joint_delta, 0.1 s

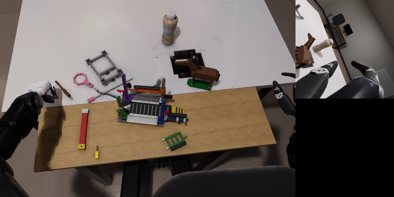R joints -6 -43 -8 -22 -9 4 -18, 428 -340 317, 85 53 -2, 25 -37 89, 25, tips -1 93 171, -1 138 178, -14 100 120, -32 100 120, -50 102 118. L joints -61 55 -73 32 -9 24 -14, 562 411 57, 8 -23 -97, 94 34 -1, 10, tips -1 105 161, -4 136 172, 7 102 116, 26 106 115, 44 111 111. Camera 117 64 872, 44 -3 -90, -8 -100 0

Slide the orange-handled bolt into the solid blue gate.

R500500500500500500500505t500501500i500499500r500500500 L506523486437534487519490i500500500
